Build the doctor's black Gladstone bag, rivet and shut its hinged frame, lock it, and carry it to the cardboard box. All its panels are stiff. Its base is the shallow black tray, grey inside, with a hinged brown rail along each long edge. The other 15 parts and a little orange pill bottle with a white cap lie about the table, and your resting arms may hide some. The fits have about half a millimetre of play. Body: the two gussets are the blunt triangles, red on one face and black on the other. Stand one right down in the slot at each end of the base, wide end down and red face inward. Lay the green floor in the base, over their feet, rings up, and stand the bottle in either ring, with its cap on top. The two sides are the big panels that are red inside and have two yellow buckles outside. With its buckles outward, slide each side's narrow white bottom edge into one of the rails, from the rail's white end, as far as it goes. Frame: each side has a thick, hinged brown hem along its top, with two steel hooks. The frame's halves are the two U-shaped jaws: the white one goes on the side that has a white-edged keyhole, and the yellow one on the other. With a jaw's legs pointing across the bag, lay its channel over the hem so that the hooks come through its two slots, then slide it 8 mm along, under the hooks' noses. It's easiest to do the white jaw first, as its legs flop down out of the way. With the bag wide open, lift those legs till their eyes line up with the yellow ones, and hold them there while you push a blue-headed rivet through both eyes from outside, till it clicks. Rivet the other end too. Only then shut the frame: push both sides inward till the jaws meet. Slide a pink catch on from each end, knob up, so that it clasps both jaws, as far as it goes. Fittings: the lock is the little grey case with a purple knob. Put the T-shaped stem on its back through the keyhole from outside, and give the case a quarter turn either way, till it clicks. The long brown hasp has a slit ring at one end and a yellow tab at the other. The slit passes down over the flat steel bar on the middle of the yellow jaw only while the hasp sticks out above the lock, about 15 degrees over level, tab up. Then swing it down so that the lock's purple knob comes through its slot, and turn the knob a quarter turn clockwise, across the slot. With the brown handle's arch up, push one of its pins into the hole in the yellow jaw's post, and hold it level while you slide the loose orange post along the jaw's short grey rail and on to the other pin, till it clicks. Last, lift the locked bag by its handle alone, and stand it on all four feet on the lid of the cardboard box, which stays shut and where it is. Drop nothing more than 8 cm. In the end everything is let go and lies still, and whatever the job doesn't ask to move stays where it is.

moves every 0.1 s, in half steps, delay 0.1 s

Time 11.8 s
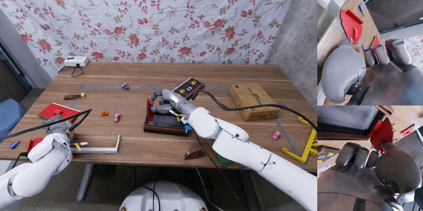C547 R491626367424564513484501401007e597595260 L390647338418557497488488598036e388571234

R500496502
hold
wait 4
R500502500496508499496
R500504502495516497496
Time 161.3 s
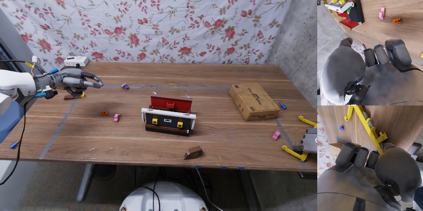C547 R648653327541586529571490430003e630557228 L440607377588544484490551585034e390573258

hold
R500480500
R500460500
R500448500
R502448499
R500470498
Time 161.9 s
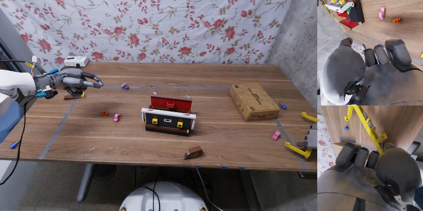C547 R648645328541587529571490430003e630555227 L440607377588544484490551585034e390573258

R502490499
R501502496
hold
hold
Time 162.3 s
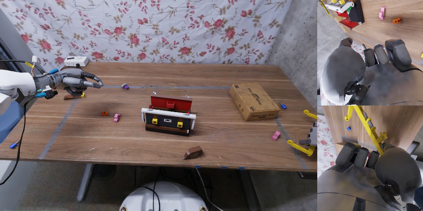C547 R648643327541586529571490430003e631554226 L440607377588544484490551585034e390573258

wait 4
R489472503500498500500
R480444506500494498500
R481446510502494499500
R472454512503494497500
R458456511503490495500
